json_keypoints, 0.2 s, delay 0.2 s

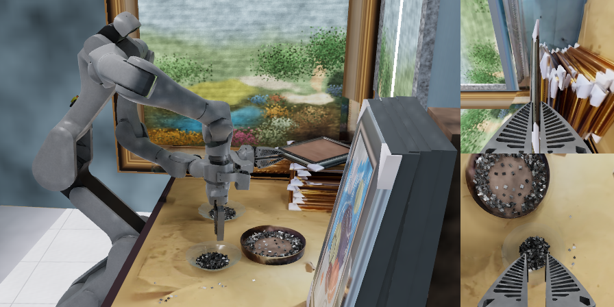R 364 -288 115, 0 -1 -100, 27 -96 0, 35. L 547 176 211, 91 41 1, 1 1 -100, 12. Camera 548 -1768 924, -9 93 -34, 99 10 0
{"right": {"points": [364.4, -287.4, 235.0, 356.8, -261.6, 114.9, 371.7, -314.5, 115.2]}, "left": {"points": [437.1, 126.9, 210.0, 546.7, 176.2, 195.6, 546.4, 176.0, 227.3]}}

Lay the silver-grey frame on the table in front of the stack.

{"right": {"points": [364.4, -287.3, 235.0, 356.6, -261.1, 114.9, 371.7, -314.7, 115.2]}, "left": {"points": [430.0, 156.9, 209.7, 542.0, 200.0, 199.7, 541.9, 200.1, 219.7]}}
